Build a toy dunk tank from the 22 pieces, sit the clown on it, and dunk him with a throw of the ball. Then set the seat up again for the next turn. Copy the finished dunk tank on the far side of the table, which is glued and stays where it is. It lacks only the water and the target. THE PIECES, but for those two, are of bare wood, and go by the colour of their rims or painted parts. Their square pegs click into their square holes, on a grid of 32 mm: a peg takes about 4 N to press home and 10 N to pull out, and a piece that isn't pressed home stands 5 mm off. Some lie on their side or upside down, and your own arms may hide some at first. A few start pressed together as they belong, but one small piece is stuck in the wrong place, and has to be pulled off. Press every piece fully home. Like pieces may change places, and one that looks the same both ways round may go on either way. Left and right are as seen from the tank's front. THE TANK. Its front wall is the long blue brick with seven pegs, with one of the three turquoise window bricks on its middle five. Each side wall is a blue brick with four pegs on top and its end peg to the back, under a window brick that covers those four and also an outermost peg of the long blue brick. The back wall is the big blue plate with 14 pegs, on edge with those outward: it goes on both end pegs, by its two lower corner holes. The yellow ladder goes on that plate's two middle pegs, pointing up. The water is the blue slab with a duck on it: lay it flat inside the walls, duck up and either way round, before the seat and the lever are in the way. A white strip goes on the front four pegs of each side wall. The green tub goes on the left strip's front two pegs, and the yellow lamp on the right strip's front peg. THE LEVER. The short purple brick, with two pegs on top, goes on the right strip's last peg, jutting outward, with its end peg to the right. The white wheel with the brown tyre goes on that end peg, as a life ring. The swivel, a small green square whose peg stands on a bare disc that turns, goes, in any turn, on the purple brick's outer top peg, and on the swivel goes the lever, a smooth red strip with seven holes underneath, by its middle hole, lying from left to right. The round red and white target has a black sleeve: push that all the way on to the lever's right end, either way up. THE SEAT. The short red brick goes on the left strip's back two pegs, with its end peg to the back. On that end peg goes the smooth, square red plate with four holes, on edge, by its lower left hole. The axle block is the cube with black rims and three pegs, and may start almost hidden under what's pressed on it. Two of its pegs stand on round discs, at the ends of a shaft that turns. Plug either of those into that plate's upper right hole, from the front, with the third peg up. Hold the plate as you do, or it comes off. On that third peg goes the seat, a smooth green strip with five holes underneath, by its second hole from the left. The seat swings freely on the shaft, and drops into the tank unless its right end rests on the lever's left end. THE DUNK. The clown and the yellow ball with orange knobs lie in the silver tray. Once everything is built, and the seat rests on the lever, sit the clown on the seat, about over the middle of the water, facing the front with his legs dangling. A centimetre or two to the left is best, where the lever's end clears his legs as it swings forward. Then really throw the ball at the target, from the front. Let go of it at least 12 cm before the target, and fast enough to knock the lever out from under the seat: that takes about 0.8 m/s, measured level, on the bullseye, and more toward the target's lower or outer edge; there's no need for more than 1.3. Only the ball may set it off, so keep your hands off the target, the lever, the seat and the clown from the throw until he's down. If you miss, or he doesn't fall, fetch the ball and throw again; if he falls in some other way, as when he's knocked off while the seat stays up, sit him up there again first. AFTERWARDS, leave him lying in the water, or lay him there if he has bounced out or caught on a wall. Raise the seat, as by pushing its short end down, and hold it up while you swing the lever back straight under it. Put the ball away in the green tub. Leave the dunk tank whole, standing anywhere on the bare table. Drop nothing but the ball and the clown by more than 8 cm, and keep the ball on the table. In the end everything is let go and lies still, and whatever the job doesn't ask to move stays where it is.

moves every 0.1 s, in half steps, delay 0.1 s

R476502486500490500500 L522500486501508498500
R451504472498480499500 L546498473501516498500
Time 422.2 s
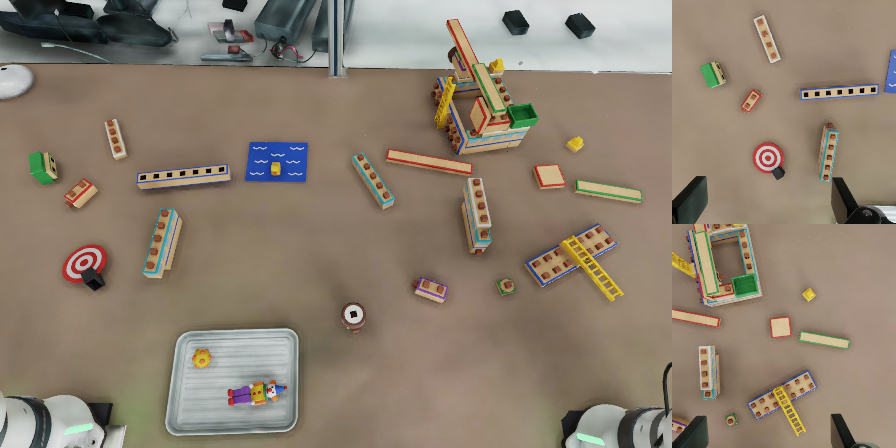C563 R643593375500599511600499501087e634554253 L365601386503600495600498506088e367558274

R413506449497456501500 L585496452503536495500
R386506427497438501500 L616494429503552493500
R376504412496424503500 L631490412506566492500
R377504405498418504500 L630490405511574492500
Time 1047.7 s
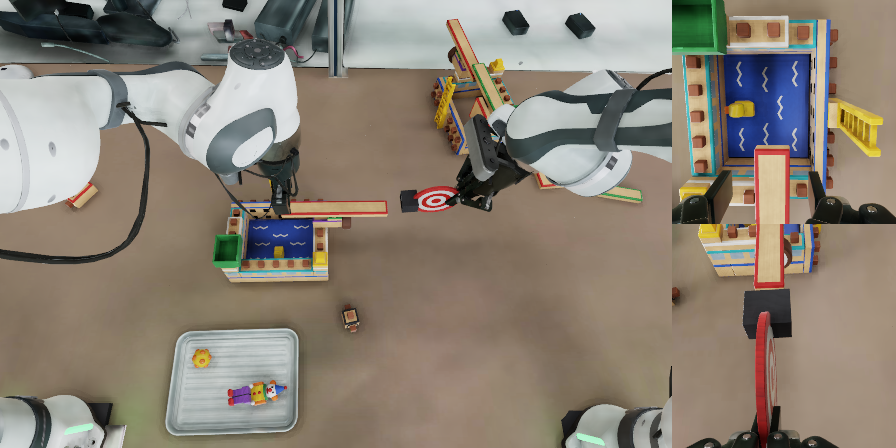C563 R561687356452588499498500600005e626558269 L477683354500600500498500600058e404566274

L505534498
L507540499
L508540502
L510538503
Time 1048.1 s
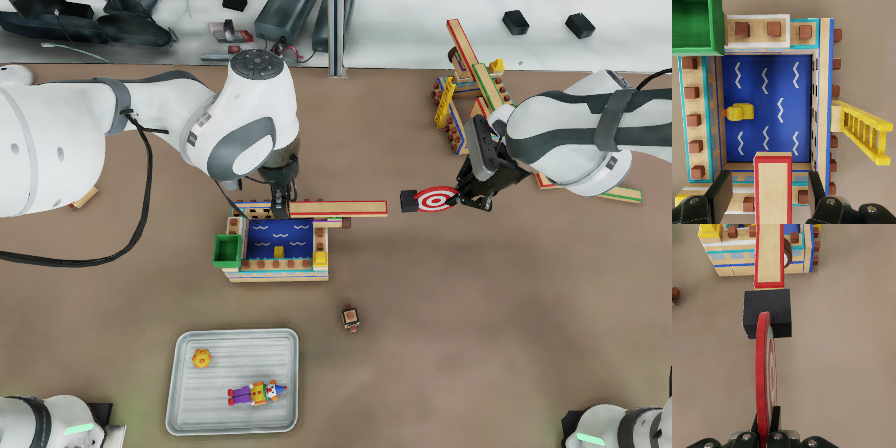C563 R561687356452588499498500600005e626558269 L477687353500600500498500600058e405566274

L510534503
L510528503
L510526503
L508526502
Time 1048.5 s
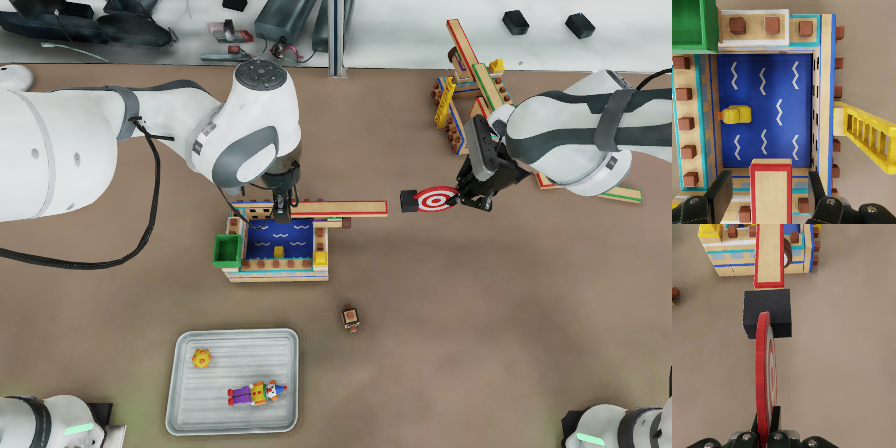C563 R561687356452588499498500600005e626558269 L477690353499600501498499600058e406568275

L508526502
L509526500
L509520500
L511516501
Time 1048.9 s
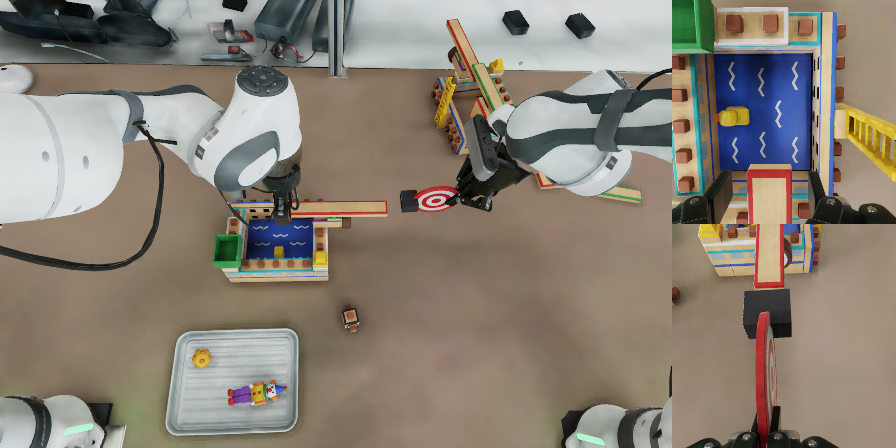C563 R561687356452588499498500600005e626558269 L477693353499600501498499600058e407568275

L511512501
L510510503
L510508503
L510508503
L510508503
L510508503
L510508503
L510508503
L510508503
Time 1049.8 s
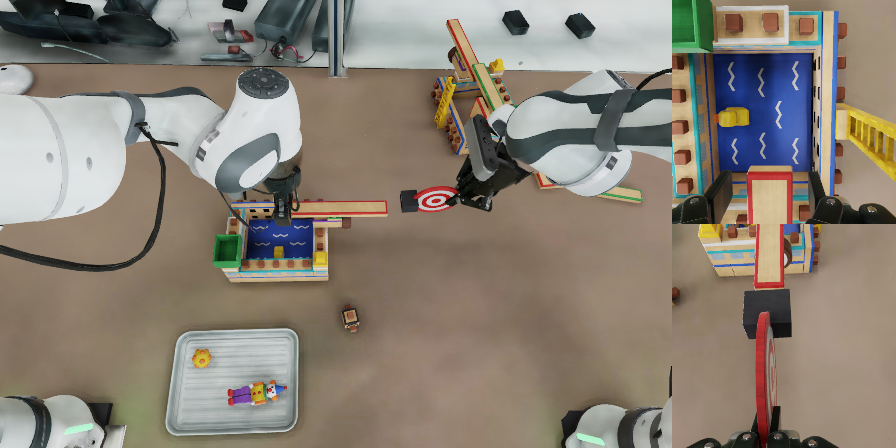C563 R561687356452588499498500600005e626558269 L477694353499600501498499600058e408569276

L508504502
L507502503
L507498503
L506498505
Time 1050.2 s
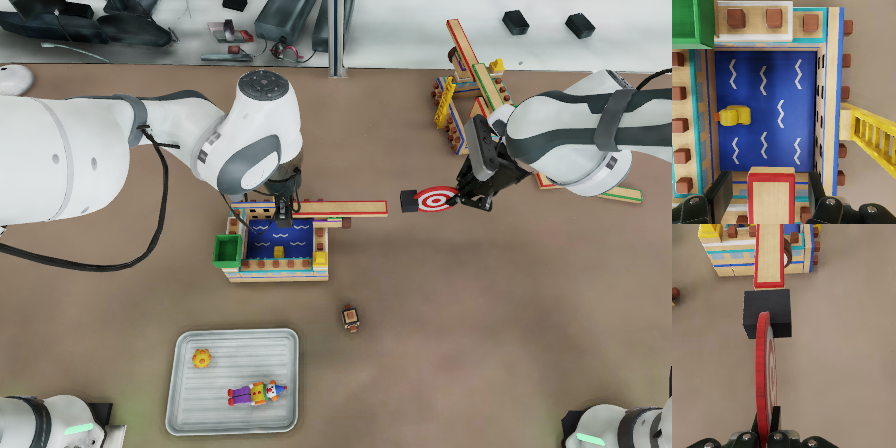C563 R561687356452588499498500600005e626558269 L477695353499600500497500600058e408569276

L506496505
L506496505
L506496505
L506496505
L506498505
L505498504
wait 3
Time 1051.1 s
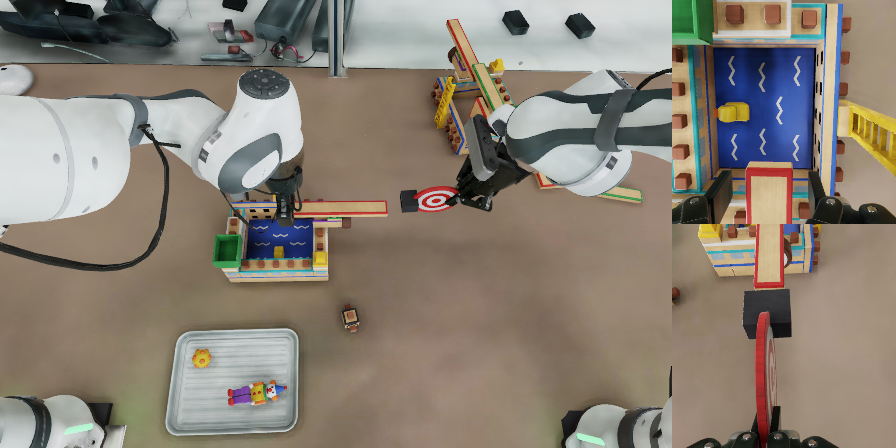C563 R561687356452588499498500600005e626558269 L478694353500600500497500600058e408569276

L499500502498504499460
L500500500498504499460
L500500500498502499460
L500500500500502500460
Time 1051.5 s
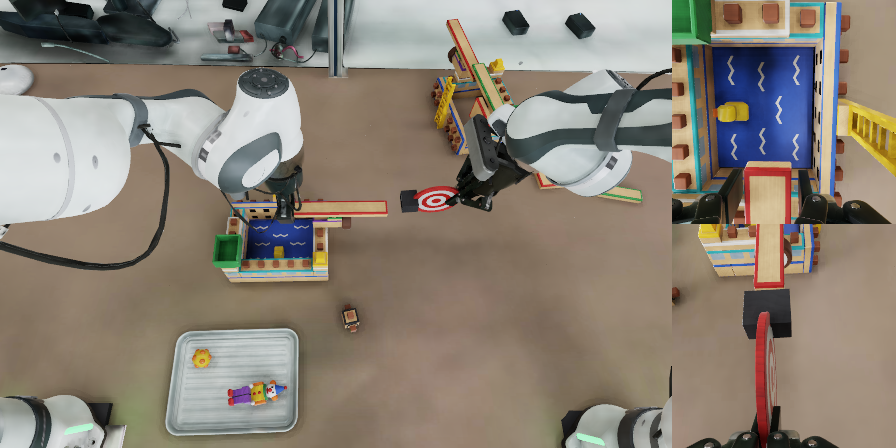C563 R561687356452588499498500600005e626558269 L478694353500600500498500600038e408569276

L500500500500502500468
L500500500500502500468
L500500500500502500468
hold
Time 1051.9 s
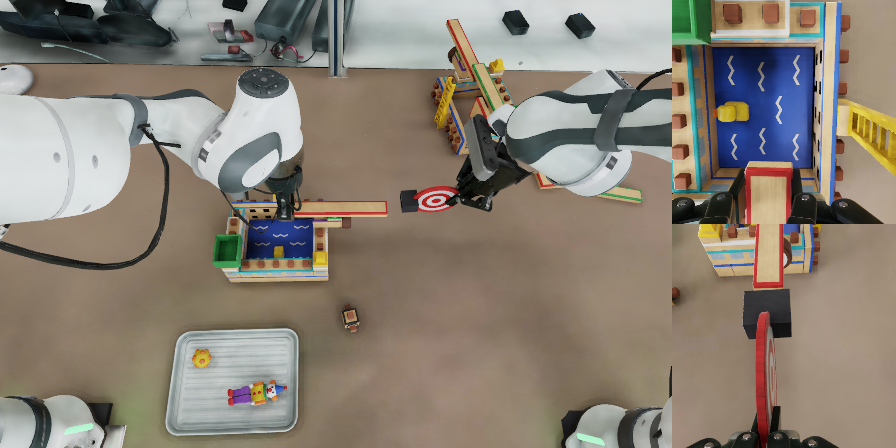C563 R561687356452588499498500600005e626558269 L478694354501600500498500600032e408569276

hold
hold
hold
hold
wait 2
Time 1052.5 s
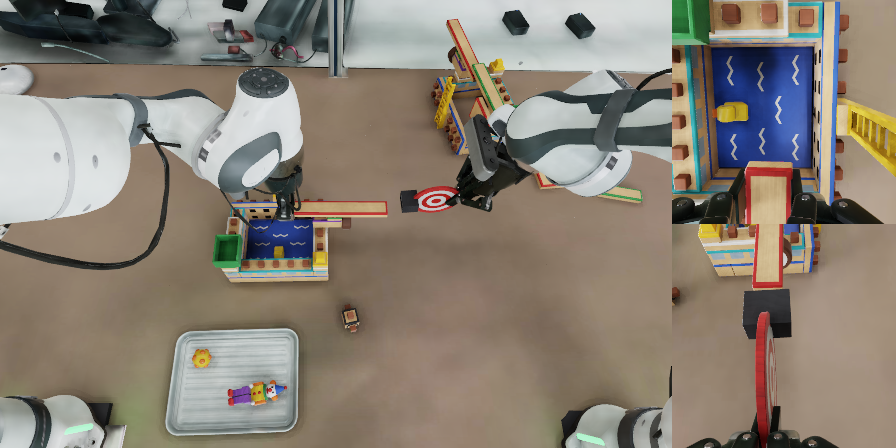C563 R561687356452588499498500600005e626558269 L478694354501600500498500600032e408569276

hold
R495514496502504501494
R493526492501506503494
R492530489501506503494
R487528489
R485522495
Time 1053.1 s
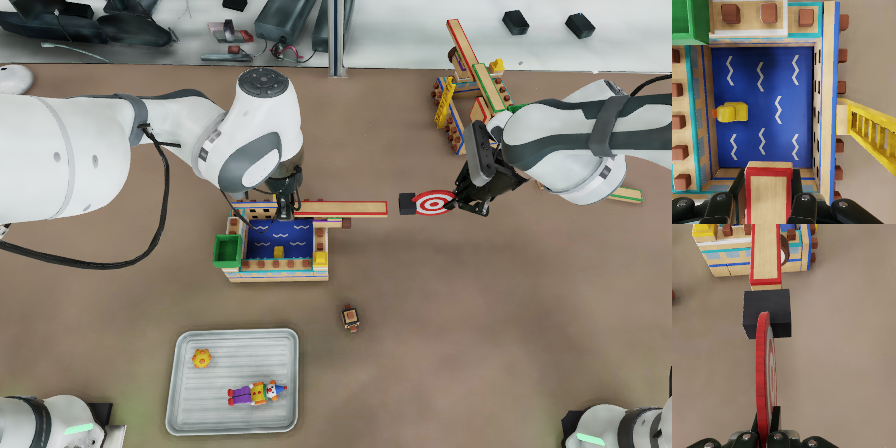C563 R561690355451587501502500600005e626558270 L478694354501600500498500600032e408569276

R481518498
R480516499
R484510501
R481508502
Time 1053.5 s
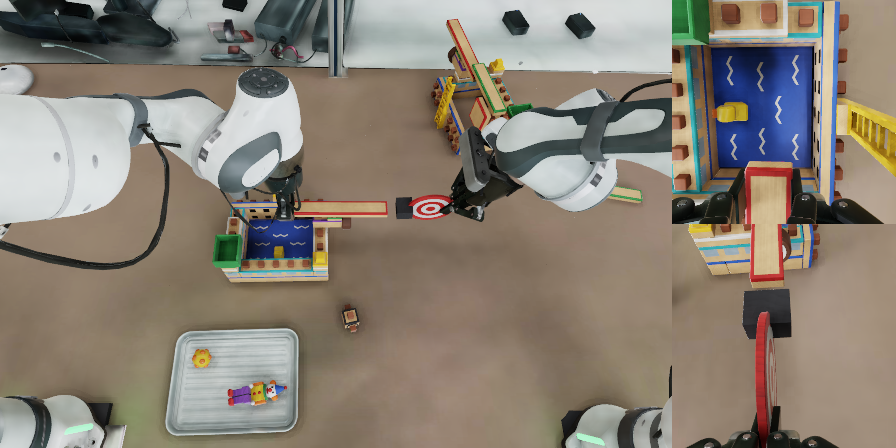C563 R559693354451587501502500600005e626559272 L478694354501600500498500600032e408569276

R477506502
R474504503
R476502504
R480500506
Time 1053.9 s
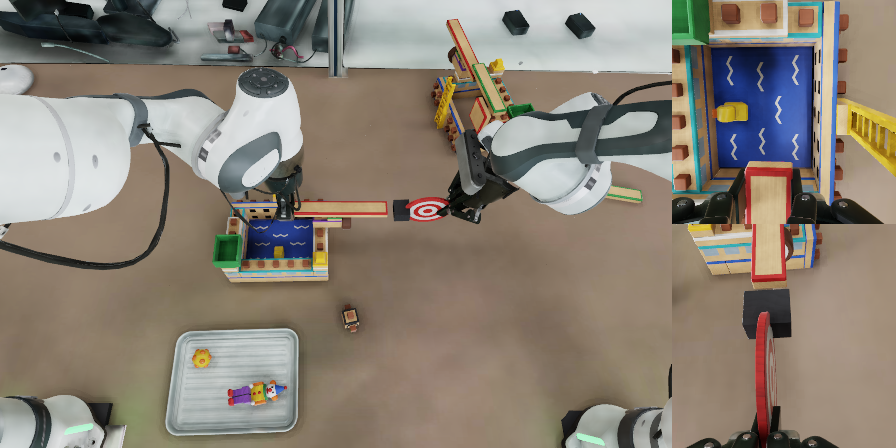C563 R558694354451587501502500600005e626559273 L478694354501600500498500600032e408569276

R484498506
R486498506
R488498506
R493498505
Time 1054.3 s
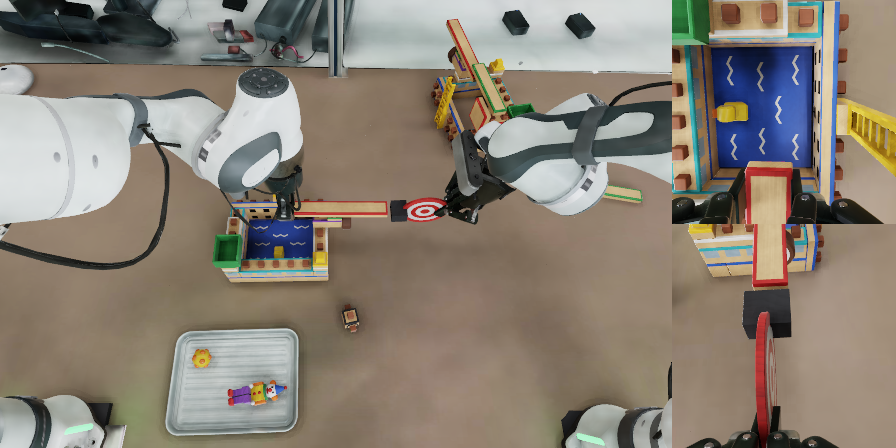C563 R557694354451587501501500600005e626559274 L478694354501600500499500600032e408569276

R493498505
R493498505
R493498505
R493498505
R493500505
R494500504
R496500503
hold
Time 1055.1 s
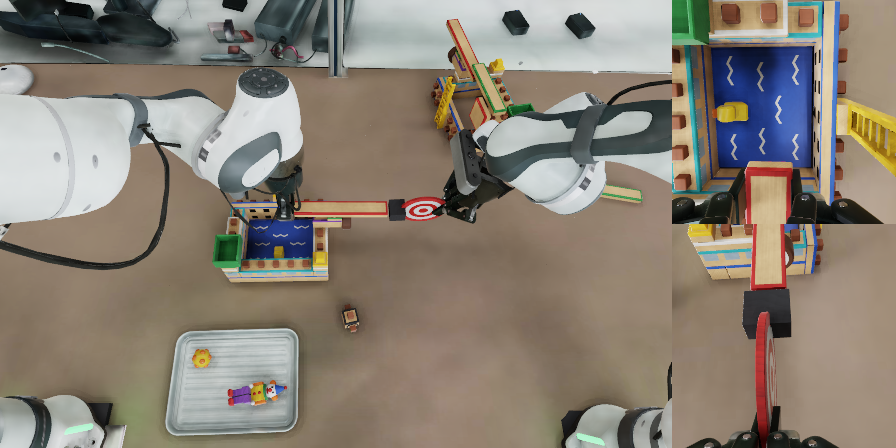C563 R556694354451587501501500600005e626560274 L478694354501600500499500600032e408569276

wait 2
R499500502499502497494
R497500501499504493494
R496500500499502493494
R498500499501500494494
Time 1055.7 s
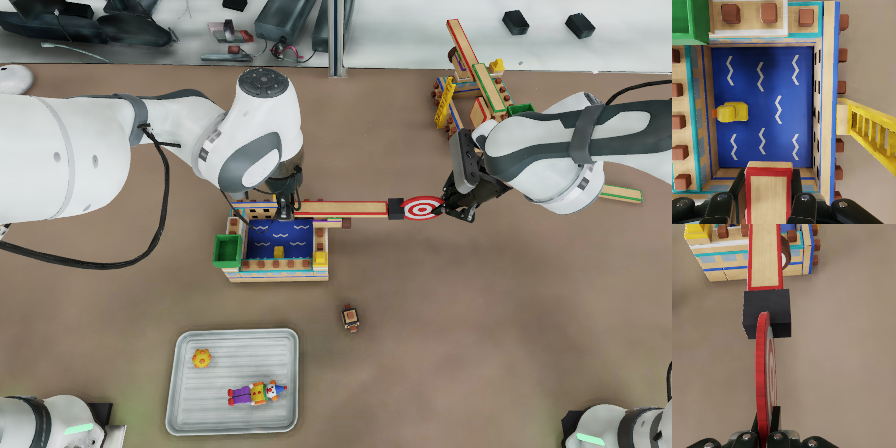C563 R555694355451587501503500600005e625560274 L478694354501600500499500600032e408569276

hold
hold
hold
R509500500501498498494
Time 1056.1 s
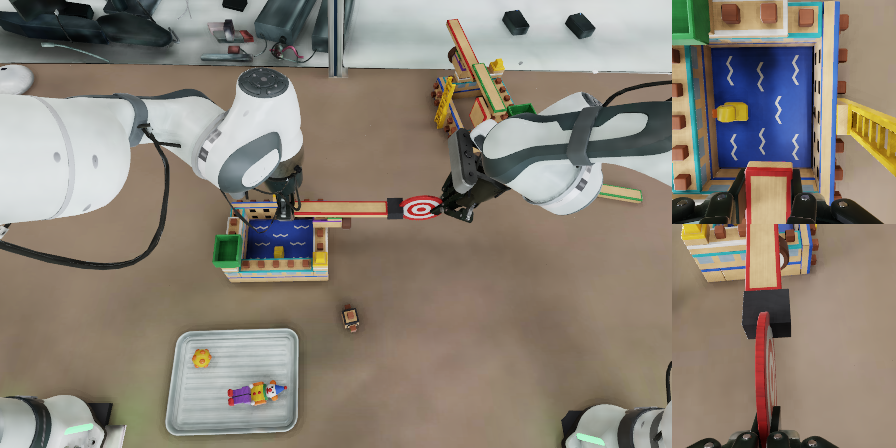C563 R555694355451587502504500600005e625560274 L478694354501600500499500600032e408569276

R514500498
R516500499
R512500497499498502494
R510500498
R505500498
R504500497500498504494
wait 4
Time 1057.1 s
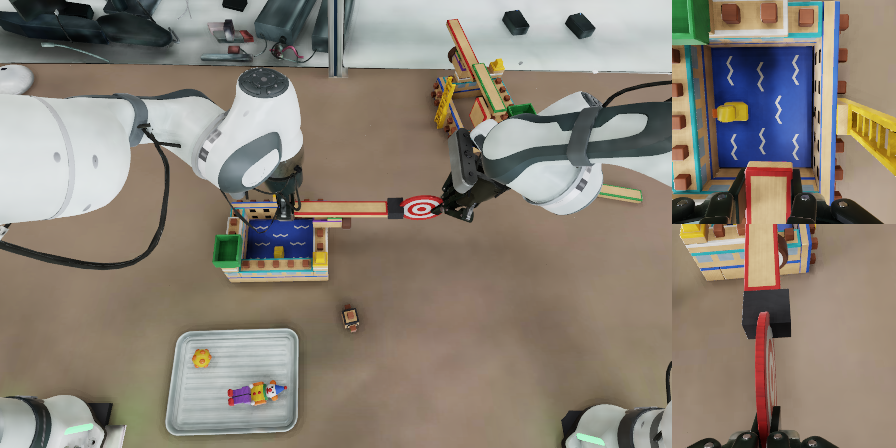C563 R555694355452587502504500600005e625560274 L478694354501600500499500600032e408569276

R504500497
R502500496
R501500494
R501500494
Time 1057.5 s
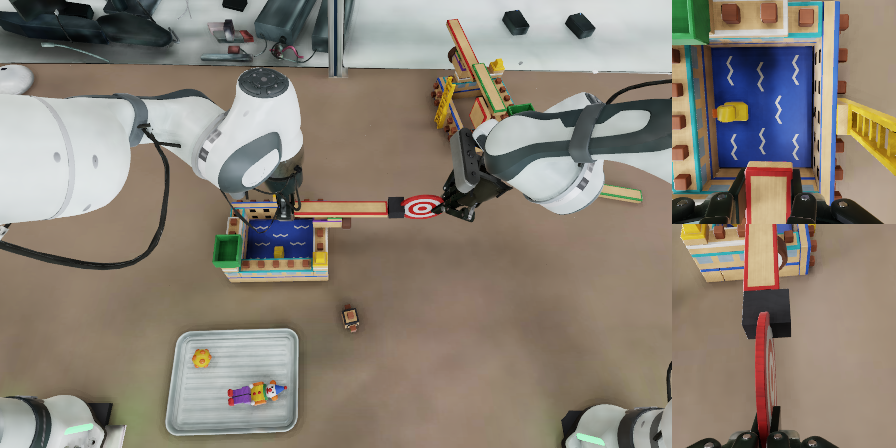C563 R555694355450587502503499600005e625560275 L478694354501600500499500600032e408569276

R500500496
R500500496
R500500496
R500500496
R500500496
R500500496
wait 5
R496498498
R492498498 L502498501
R487498498 L504498500
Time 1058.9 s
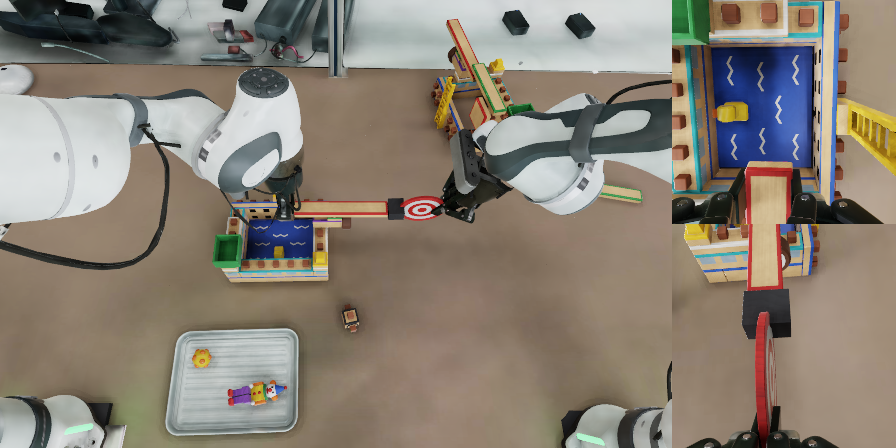C563 R555694354450587501503500600005e625560275 L478694354501600500499500600032e408569276

R485498499 L504498500
R482498500 L504498500
R478496500 L504498500
R478496500 L504498500
R478496500 L504498500
R478496500 L504498500
R478496500 L504498500
R478496500 L504498500
R478498500 L504498500
R478498500 L506498501
R478498500 L506498501
R478498500 L506498501
R478498500 L506498501
R478498500 L506498501
R478498500 L505498503
R478498500 L505498503
R476498499 L505498503
R473498500 L505498503
R471498500 L505498503
R469498500 L505498503
R469498500 L505498503
R470498499 L505498503
R470498499 L505498503
R470498499 L505498503
R470498499 L505498503
R470498499 L505498503
R470498499 L505498503
R470498499 L505498503
R470498499 L505498503
R470498499 L505498503
R470498499 L505498503
R470498499 L505498503
R470498499 L505498503
R482498500 L505498503
R493498501499500497494 L505498503
R502498501 L505498503
R508498502 L505498503
R514498502 L505498503
R514498502 L505498503
R519498502499500493494 L505498503
R523496502501500489494 L505498503
R521496503501500489494 L505498503
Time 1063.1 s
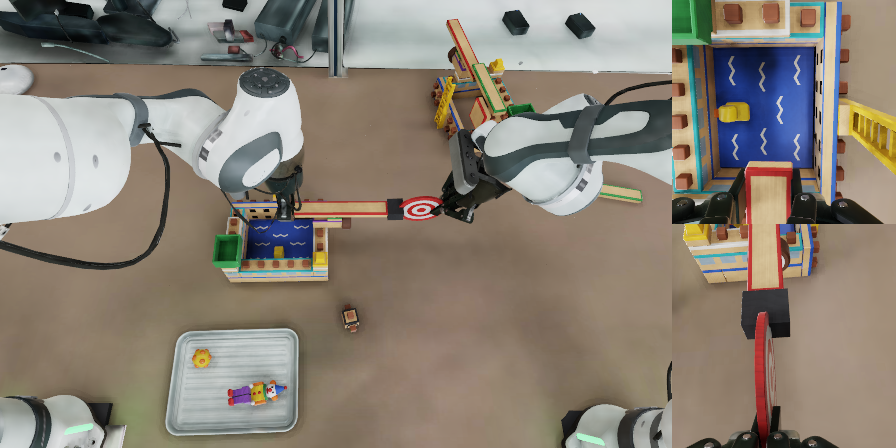C563 R555694355450587502503500600005e625560275 L478694353500600499498501600032e408569276

R515496501500500491494 L503500504
R513496502500500491494
R508494502501500494494
R508494502501500494494
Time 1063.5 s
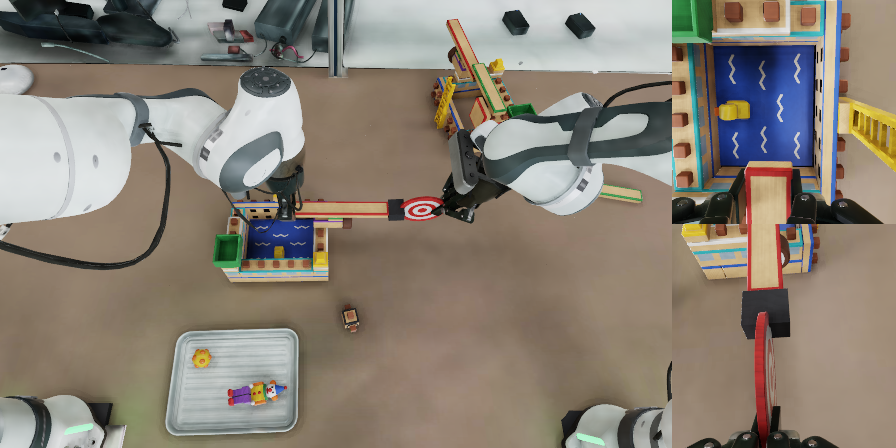C563 R555694355452588501503500600005e625560275 L479694353501600499499501600032e408569276

R508494502501500494494
R508494502501500494494
R508494502501500494494
R508494502501500494494
R508494502501500494494
R508494502
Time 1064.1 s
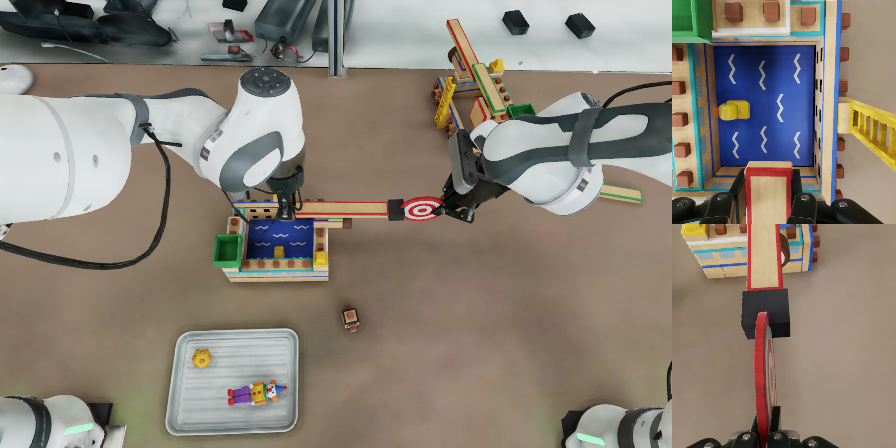C563 R555694355452588501503500600005e625560275 L479694353501600499499501600032e408569276

R508494502
R506496501
R506496501
R504498500 L498502504
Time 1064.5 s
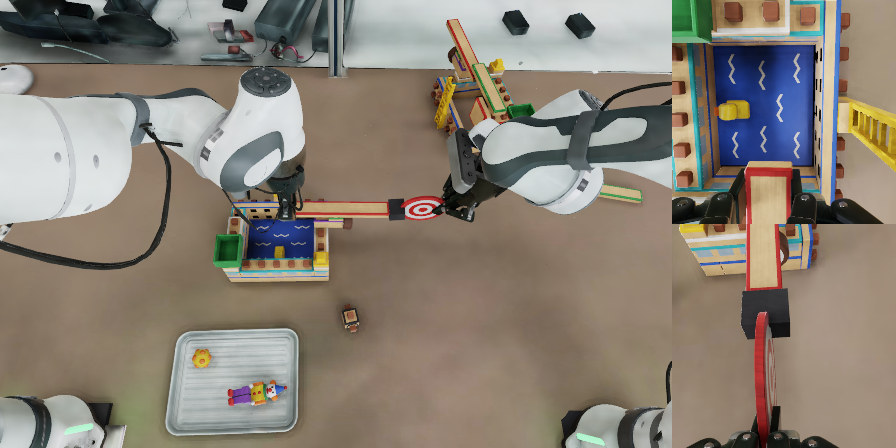C563 R556694355454589502503500600005e625560274 L479694353501600500499500600032e409569276

R504498500 L496502503
R503498499 L496502503
R503498499 L496502503
R503498499 L496502503
R503498499 L496502503
R503500499 L496502503
R503500499 L496502503
R503500499 L496502503
R503500499 L496502503
R510500498499500502494 L496502503
R516502499500500504494 L496502503
R518502500 L496502503
R515504501499500506494 L496502503
R510504498501500507494 L496502503
